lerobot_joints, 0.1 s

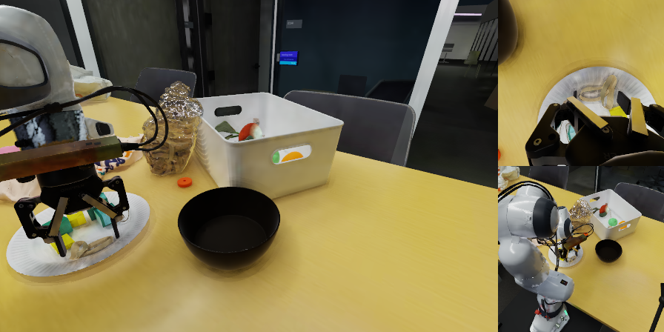R joints 4 -14 11 -162 -11 139 -38, 312 48 19, -12 -22 -97, -88 47 0, 75. Camera 170 -333 332, 78 42 -47, 48 -88 1
{"j1.pos": 4.1, "j2.pos": -14.2, "j3.pos": 11.4, "j4.pos": -162.4, "j5.pos": -11.1, "j6.pos": 138.7, "j7.pos": -38.4, "grip.pos": 86}

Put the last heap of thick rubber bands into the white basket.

{"j1.pos": 4.1, "j2.pos": -14.2, "j3.pos": 11.4, "j4.pos": -162.4, "j5.pos": -11.1, "j6.pos": 138.7, "j7.pos": -38.4, "grip.pos": 39}
